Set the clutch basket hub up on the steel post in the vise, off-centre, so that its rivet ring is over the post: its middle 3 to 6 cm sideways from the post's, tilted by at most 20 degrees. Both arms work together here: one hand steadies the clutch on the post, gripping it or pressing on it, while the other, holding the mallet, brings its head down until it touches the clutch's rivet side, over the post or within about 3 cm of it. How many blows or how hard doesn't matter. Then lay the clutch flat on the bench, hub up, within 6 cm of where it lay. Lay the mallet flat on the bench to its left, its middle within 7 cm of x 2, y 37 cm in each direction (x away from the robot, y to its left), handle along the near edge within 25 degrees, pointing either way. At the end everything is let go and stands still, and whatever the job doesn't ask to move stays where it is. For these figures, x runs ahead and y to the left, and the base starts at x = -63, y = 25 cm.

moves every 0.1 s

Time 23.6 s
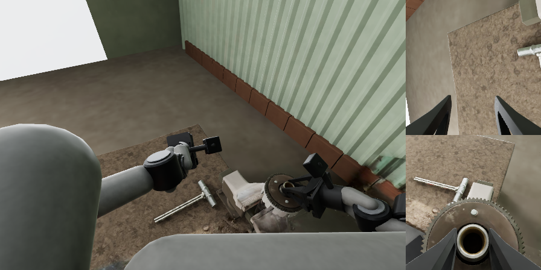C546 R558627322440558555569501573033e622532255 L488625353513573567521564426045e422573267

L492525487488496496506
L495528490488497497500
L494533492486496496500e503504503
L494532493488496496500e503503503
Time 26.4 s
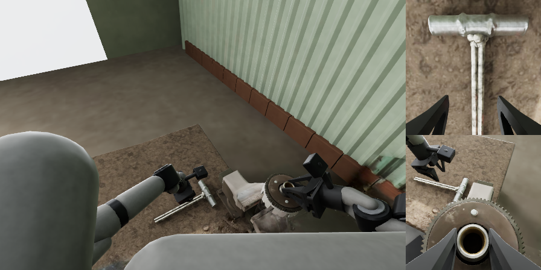C546 R558627322440558555569501573033e622532255 L485684344524596514547501412050e440591272

hold
hold
L500505499499500499500
L502510499
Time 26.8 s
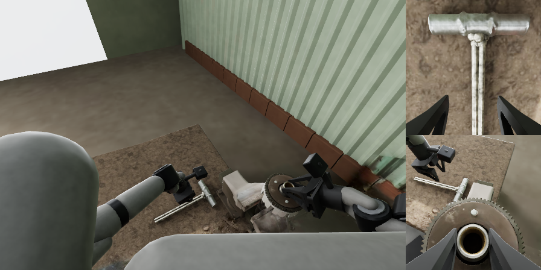C546 R558627322440558555569501573033e622532255 L484685345524596514547501412050e441591272

L504517498500500497500
L508520497500500496500
L504515496
L505511498
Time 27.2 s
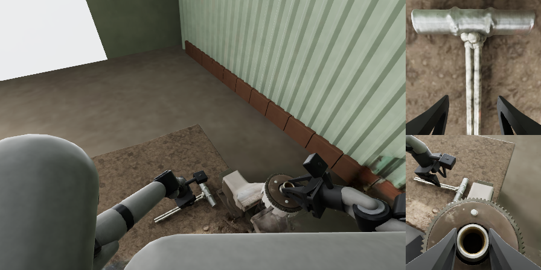C546 R558627322440558555569501573033e622532255 L486691343527595513547499412050e444594272

L505510503
L504510503
L503506502
L503505502
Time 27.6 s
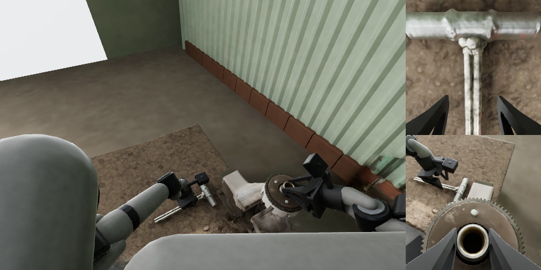C546 R558627322440558555569501573033e622532255 L487695344527595513547499412050e447595273

L501505502
L502506501
L502505502
L501503501
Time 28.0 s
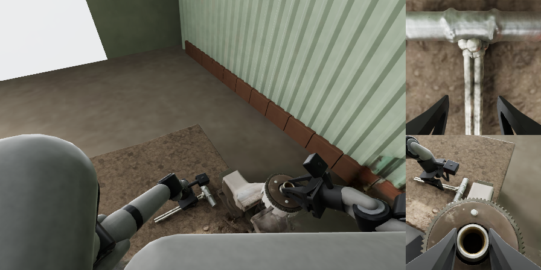C546 R558627322440558555569501573033e622532255 L488697344527595513547499412050e449595274

L501503502
L501504502
L501502501501500500460
L501500502501500500460
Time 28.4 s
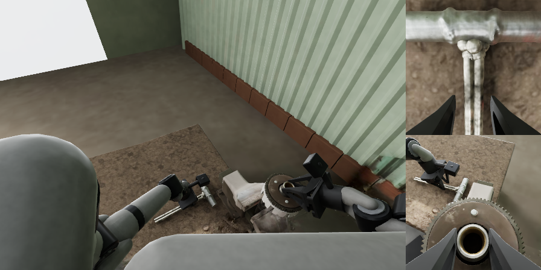C546 R558627322440558555569501573033e622532255 L488698344527595513547499412028e450596274

L500500501500500500464
L500499501501500500481
L500500501500500500481
L500500501500500500481
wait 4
L500496500
L500492500
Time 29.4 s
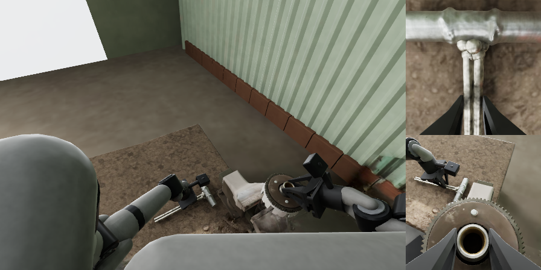C546 R558627322440558555569501573033e622532255 L488698344527595513547498412020e449595274

L501480501502501500490
L503469505504501500490
L503454510508504502490
L502444512512506505490
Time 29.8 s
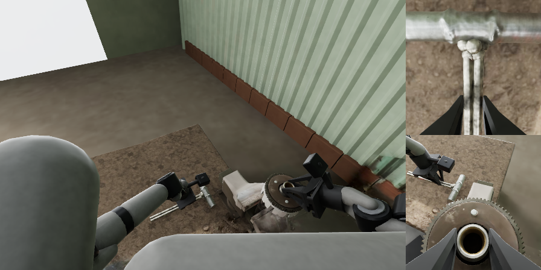C546 R558627322440558555569501573033e622532255 L487687341523596515544504410020e442593270

L504438512514508505490
L501439511514508506490
L498439511514508506490
L499437511514508505490
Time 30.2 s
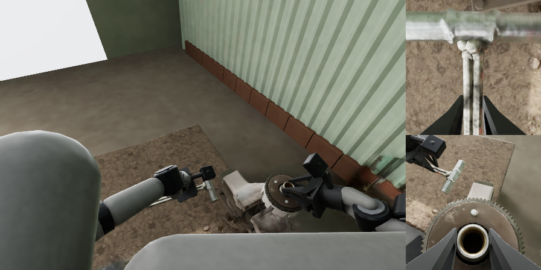C546 R558627322440558555569501573033e622532255 L488667341519595527533520408020e431584268

L502435512516507504490
L503435512516507503490
L504436510516508503490
L504436509516508503490
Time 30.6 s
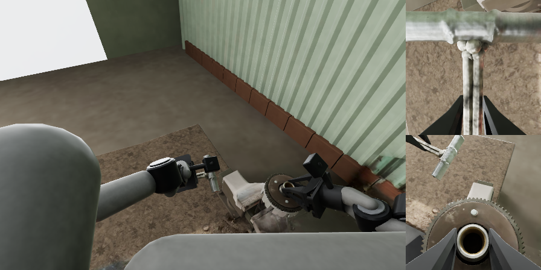C546 R558627322440558555569501573033e622532255 L490645341518590540522536409020e423574268

L506435509517508503490
L508434509519509503490e485462506
L511435507520510502490e487461506
L512435507520510501490
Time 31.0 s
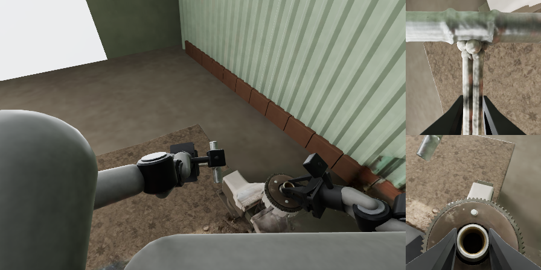C546 R558627322440558555569501573033e622532255 L493624341521581555509554416020e417561269

L515442507521510500490
L518451505521510499490
L519463501520510499490e498477503
L519467501520510498490e500478505
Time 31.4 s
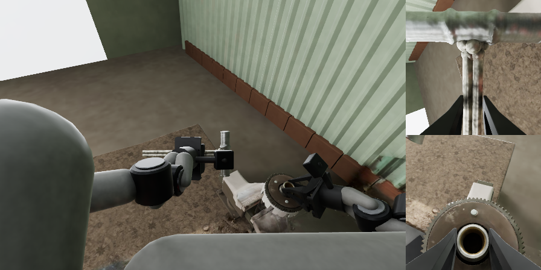C546 R558627322440558555569501573033e622532255 L499612339529567568498571430020e415554268

L515470505516508499490
L509473509514504499490
L506480507509502499490
L505485505506502499490e501493504
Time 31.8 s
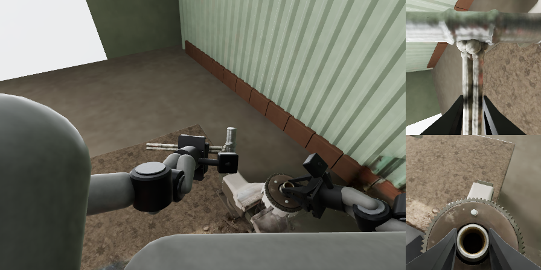C546 R558627322440558555569501573033e622532255 L501608339533560573495578438020e415551269

L504486505505501499490e501493504
L504485507505501498490
L505484507505501498490
L505485506505501498490
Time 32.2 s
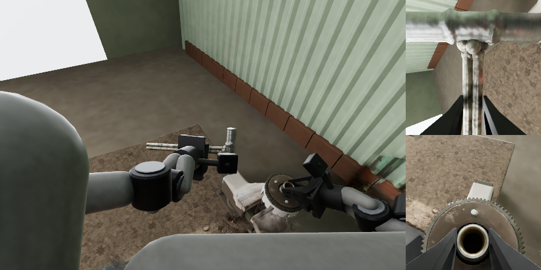C546 R558627322440558555569501573033e622532255 L501607340533559573494579439020e416549269

L504487505504500499490
L504491503
L502495502
L500498501
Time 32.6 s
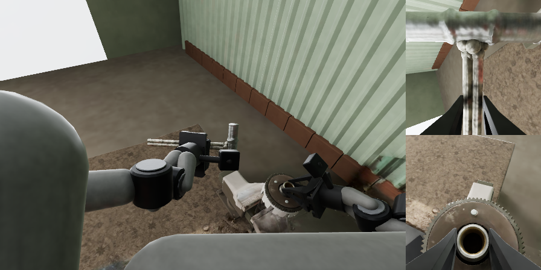C546 R558627322440558555569501573033e622532255 L502605341534557575495580441020e416550270

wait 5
R500503502 L505500499504502499490
R498507503501500499490 L511500498507504498490
R500513504 L520505495510507497490
R498516504 L525510492511509496490
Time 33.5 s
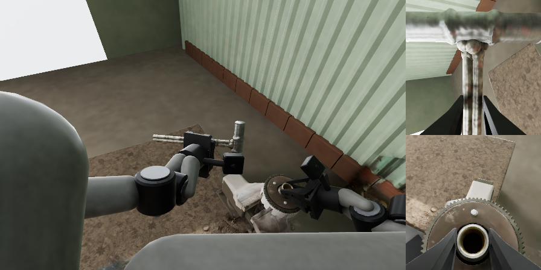C546 R558630322441558555568500573033e622535255 L507603341540545580494588453020e417552271

R501516503 L527509491513510496490e509517507
R502515502 L527506492514510496490e510519506
R504514501 L528505493514510496490
R505512500 L528504494514510496490
